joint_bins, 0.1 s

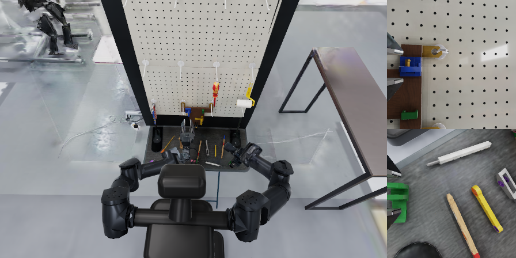R joints -50 -46 82 -74 -36 40 28, 464 -299 37, 15 22 -96, 83 -56 0, 41. L joints -45 16 -82 -71 34 -26 65, 590 7 331, 97 0 26, 0 -100 1, 31. Camera -149 -43 1369, 55 1 -83, 3 -100 1

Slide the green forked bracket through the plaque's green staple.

128 128 128 128 128 128 128 88 128 128 128 128 128 128 128 72
